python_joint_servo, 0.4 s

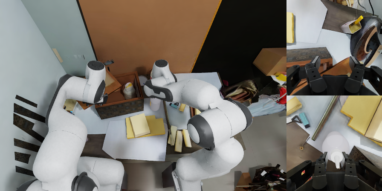R joints 6 3 14 -131 -1 134 120, 492 -80 188, 0 0 -100, -57 82 0, 32. L joints -7 -34 6 -146 18 107 116, 355 302 328, -5 25 -97, -17 95 25, 62. Camera -95 49 1165, 51 -3 -86, -4 -100 1
right.servo_j([0.101, 0.053, 0.236, -2.290, -0.022, 2.345, 2.095])
right.gripper.move(0.032)
left.servo_j([-0.129, -0.593, 0.099, -2.540, 0.319, 1.875, 2.023])
left.gripper.move(0.062)

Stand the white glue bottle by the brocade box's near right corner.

right.servo_j([0.099, 0.022, 0.238, -2.271, -0.011, 2.295, 2.087])
right.gripper.move(0.058)
